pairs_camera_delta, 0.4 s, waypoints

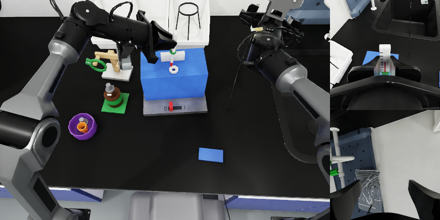R 296 -262 613, 40 -65 64, -90 -42 13, 86. L 14 -182 589, 85 4 52, 23 87 -44, 15. Camera 697, -4 -48 -87

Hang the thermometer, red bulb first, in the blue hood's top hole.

R: position x=+0 y=+0 z=+1 rotation rx=+0.0 ry=+0.0 rz=+0.0 grip=+1 | L: position x=+2 y=+2 z=+3 rotation rx=-2.0 ry=+2.1 rz=-0.6 grip=-15
